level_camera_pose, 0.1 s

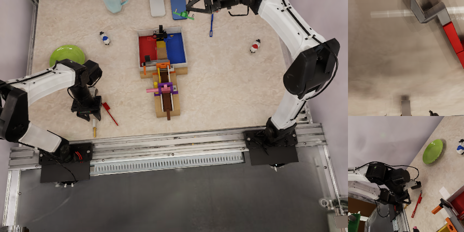R 48 599 526, -96 25 -9, 15 80 58, 13. L -319 882 248, 4 92 -39, 100 -1 8, 40. Camera 912, 0 96 28, 100 0 0
R512650381404525491515580558013 L420721312504592461600499508040

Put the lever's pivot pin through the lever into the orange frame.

R512650381404525491516580558000 L420724310502592460600501507040
